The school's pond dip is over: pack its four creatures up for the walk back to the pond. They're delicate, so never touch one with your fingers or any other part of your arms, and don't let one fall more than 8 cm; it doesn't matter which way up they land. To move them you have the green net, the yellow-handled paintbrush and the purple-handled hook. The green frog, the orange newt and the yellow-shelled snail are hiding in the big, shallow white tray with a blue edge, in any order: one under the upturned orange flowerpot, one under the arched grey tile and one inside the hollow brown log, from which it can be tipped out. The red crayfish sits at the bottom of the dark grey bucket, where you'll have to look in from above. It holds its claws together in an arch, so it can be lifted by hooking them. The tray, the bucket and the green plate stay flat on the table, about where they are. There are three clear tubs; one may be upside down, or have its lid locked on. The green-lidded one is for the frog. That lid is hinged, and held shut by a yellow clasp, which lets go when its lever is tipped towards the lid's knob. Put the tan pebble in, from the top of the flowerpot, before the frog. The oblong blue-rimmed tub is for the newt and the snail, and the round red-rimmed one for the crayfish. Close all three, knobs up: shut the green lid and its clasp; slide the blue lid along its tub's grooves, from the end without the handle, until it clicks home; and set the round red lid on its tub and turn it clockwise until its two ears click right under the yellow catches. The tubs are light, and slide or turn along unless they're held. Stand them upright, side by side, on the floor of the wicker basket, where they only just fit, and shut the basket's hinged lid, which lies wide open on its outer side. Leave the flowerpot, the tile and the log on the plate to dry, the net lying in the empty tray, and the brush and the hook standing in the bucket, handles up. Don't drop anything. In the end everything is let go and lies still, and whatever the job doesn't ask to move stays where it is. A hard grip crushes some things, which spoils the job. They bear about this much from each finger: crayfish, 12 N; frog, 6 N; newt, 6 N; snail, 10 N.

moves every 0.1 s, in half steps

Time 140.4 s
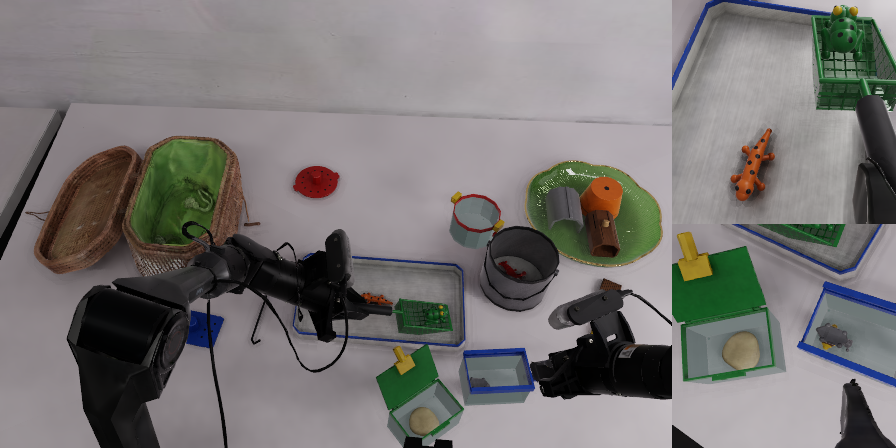C552 R565695344460582541587519546028 L509717378575565508509501400014

hold
hold
hold
hold
L500470496
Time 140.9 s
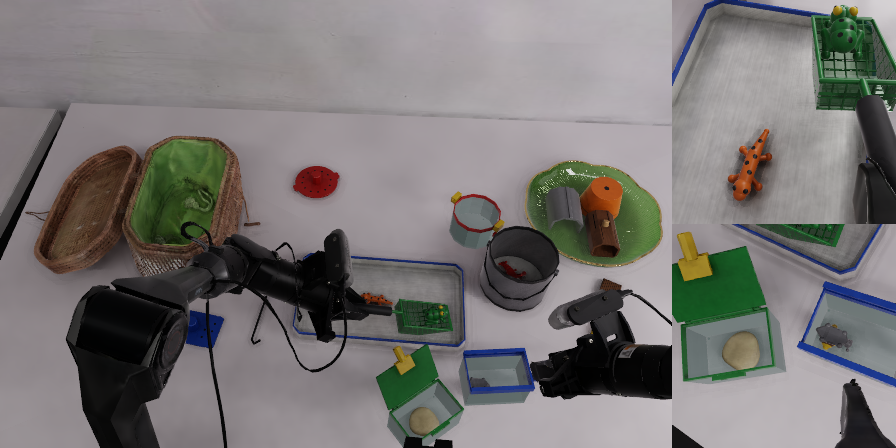C552 R565695344460582541587519546028 L509717378576565508509501400014

L499440490500496502490
L499416484500494502490
L499408486500494502490
L500410476500494502490
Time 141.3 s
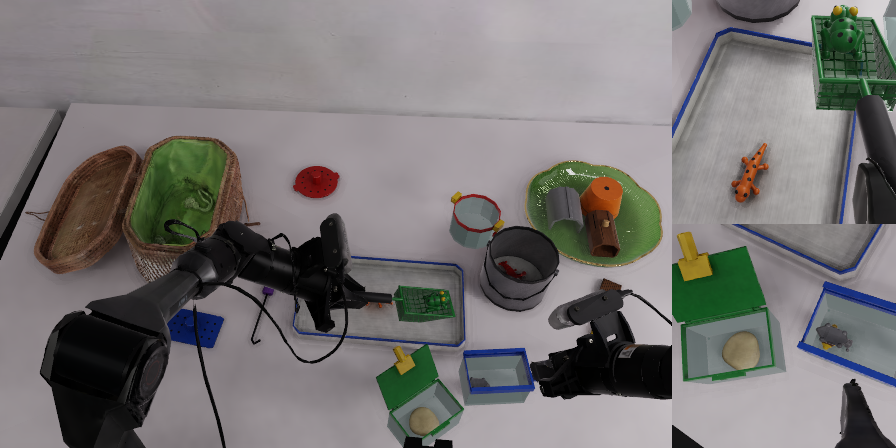C552 R565695344460582541587519546028 L508704376576565511513501401014

L500414468500492502490
L497428454500488502490
L496438444500486504490
L495456432498484504490
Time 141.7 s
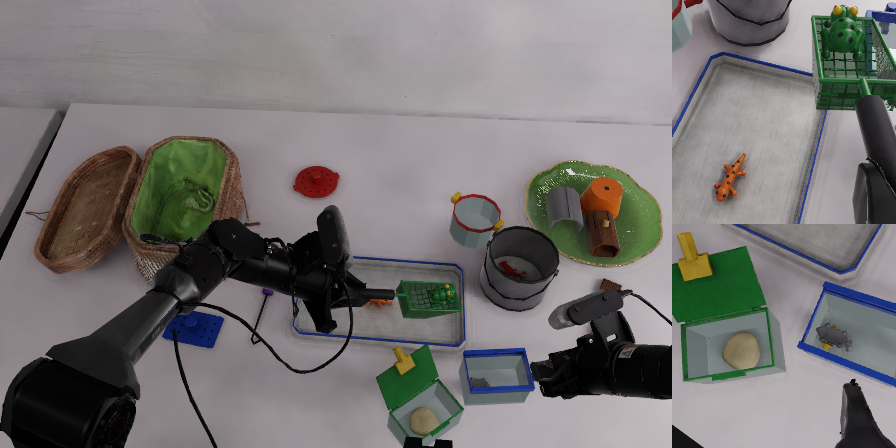C552 R565695344460582541587519546028 L508691367575565514518501402014

L491472426498482504490
L489486425500480504490
L489492427502478502490
L491498432502478502490
